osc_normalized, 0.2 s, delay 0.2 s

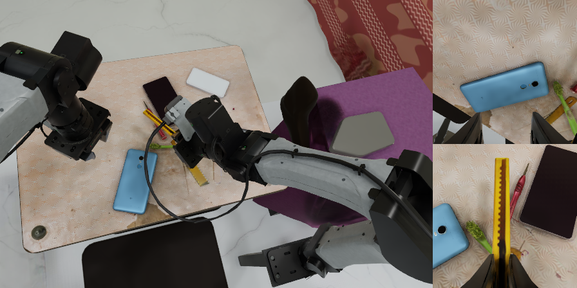R 326 -66 83, 55 41 -73, 60 -80 0, 12. L 313 104 139, -6 -10 -99, 76 -65 2, 38. Camera 62 1 728, 33 -21 -92, -25 -96 14

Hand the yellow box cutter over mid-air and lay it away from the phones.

[-0.075, 0.098, 0.021, 0.000, 0.001, 0.101, 1.00, 0.004, 0.007, -0.001, 0.008, -0.002, 0.006, 0.23]
